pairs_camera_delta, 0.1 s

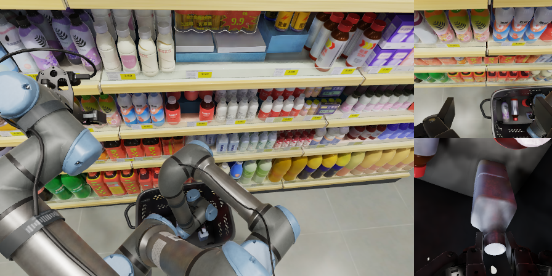R -19 560 1478, 18 82 54, 84 -41 35, 26. L -349 -43 691, -12 8 99, 99 -5 12, 87. Camera 619, 7 -56 -82

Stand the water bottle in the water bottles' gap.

R: position x=+0 y=+0 z=+0 grip=-26
